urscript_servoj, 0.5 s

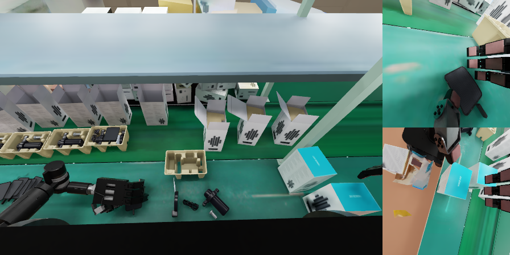R joints 15 14 -113 -87 87 -89 6, 234 -689 324, 26 85 -46, 77 -47 -44, 100, tips -34 87 164, 25 194 214, 20 220 190, 21 239 159. L joints 53 59 141 46 39 86 143, 362 300 21, -56 -40 -73, -62 78 5, 61, tips -32 -95 157, -2 -174 181, -25 -183 148, -28 -199 119. Torso joints 14. Base. Camera 114 -1 918, 61 -2 -79, -3 -100 1
servoj([0.2550, 0.2411, -1.9713, -1.5122, 1.5183, -1.5447, 0.1000]) # right
rq_move(37) # right
set_thumb([-0.034, 0.087, 0.164]) # right
set_index([0.025, 0.194, 0.214]) # right
set_middle([0.020, 0.220, 0.190]) # right
set_ring([0.021, 0.239, 0.159]) # right
servoj([0.9240, 1.0268, 2.4596, 0.8022, 0.6852, 1.5061, 2.4962]) # left
rq_move(127) # left
set_thumb([-0.032, -0.095, 0.157]) # left
set_index([-0.002, -0.174, 0.181]) # left
set_middle([-0.025, -0.183, 0.148]) # left
set_ring([-0.028, -0.199, 0.119]) # left
set_torso([0.014])
set_base([0.000, 0.000, 0.0000])

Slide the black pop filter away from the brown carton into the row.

rq_move(38) # right
servoj([0.9529, 1.0454, 2.4532, 0.8723, 0.7027, 1.4284, 2.4722]) # left
rq_move(128) # left
set_index([-0.002, -0.174, 0.182]) # left
set_base([0.000, 0.000, 0.0003])
